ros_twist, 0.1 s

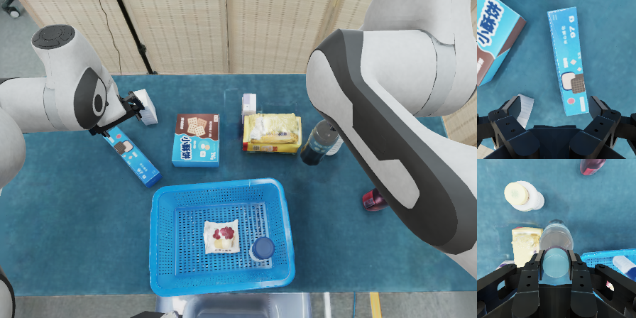R 556 -178 327, 0 0 -100, -100 -8 0, 27. L 578 347 149, 1 1 -100, -63 77 0, 85. Camera 239 3 854, 36 3 -93, 9 -100 1

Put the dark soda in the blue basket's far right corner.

right_twist: {linear: {x: -0.077, y: 0.070, z: 0.037}, angular: {x: 0.00, y: 0.00, z: 0.00}}
right_gripper: {position: 0.000}
left_twist: {linear: {x: 0.111, y: -0.012, z: -0.012}, angular: {x: -0.01, y: 0.03, z: -0.30}}
left_gripper: {position: 0.085}
